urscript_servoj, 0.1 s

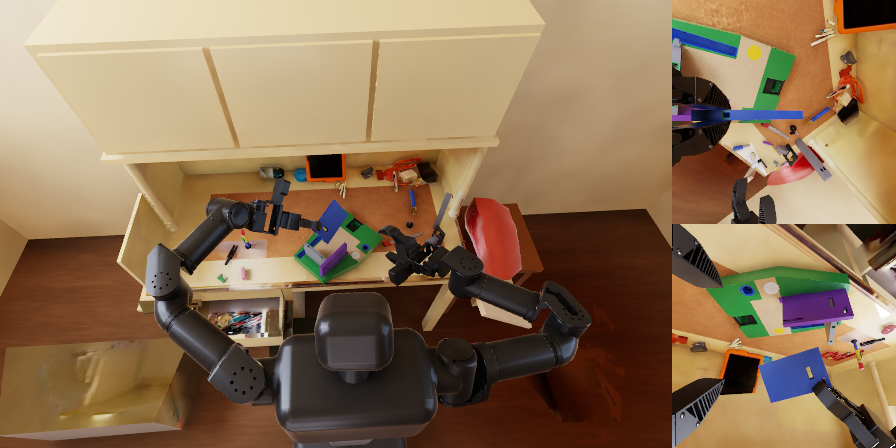R joints 114 -99 -103 -137 8 17 22, 466 -139 182, 64 57 -51, 44 27 86, 94. L joints -103 51 -96 -89 123 52 -5, 524 79 213, 22 -74 -63, -57 -62 53, 12. Camera -165 36 1249, 55 -2 -83, -5 -100 -1
servoj([1.9945, -1.7273, -1.7954, -2.3830, 0.1446, 0.2882, 0.3862]) # right
rq_move(0) # right
servoj([-1.8013, 0.8930, -1.6707, -1.5599, 2.1405, 0.9132, -0.0925]) # left
rq_move(222) # left

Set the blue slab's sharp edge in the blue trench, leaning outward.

servoj([1.9834, -1.8402, -1.7911, -2.4504, 0.1887, 0.5067, 0.4638]) # right
servoj([-1.7712, 0.9535, -1.6263, -1.5383, 2.1136, 0.9327, -0.1385]) # left
rq_move(255) # left
